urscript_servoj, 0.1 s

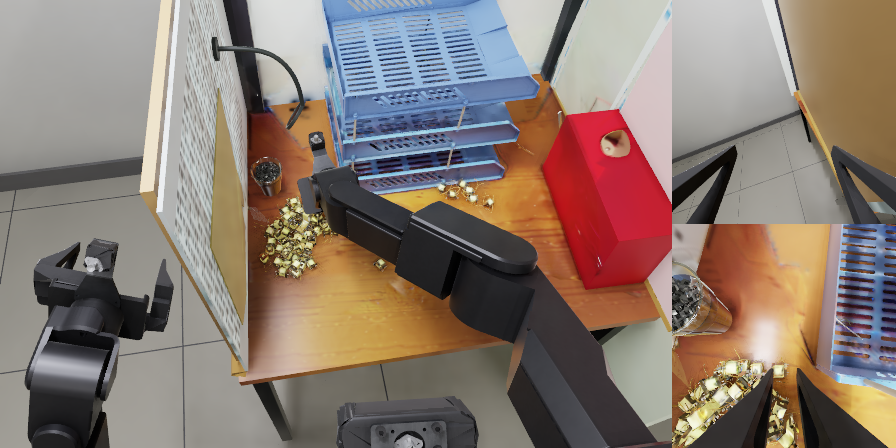R joints -61 -4 80 -42 -70 -34 44, 622 43 40, 49 11 -87, 22 -98 0, 24. L joints 6 -27 20 141 30 -10 -81, 351 302 326, 93 -2 -36, -14 -95 -29, 99. Camera 30 51 931, 51 -3 -86, -6 -100 0
servoj([-1.0564, -0.0725, 1.3912, -0.7401, -1.2233, -0.5917, 0.7668]) # right
rq_move(193) # right
servoj([0.1059, -0.4689, 0.3525, 2.4625, 0.5264, -0.1677, -1.4084]) # left
rq_move(2) # left

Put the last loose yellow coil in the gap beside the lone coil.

servoj([-1.0487, -0.0915, 1.3899, -0.7038, -1.2240, -0.5738, 0.7469]) # right
rq_move(192) # right
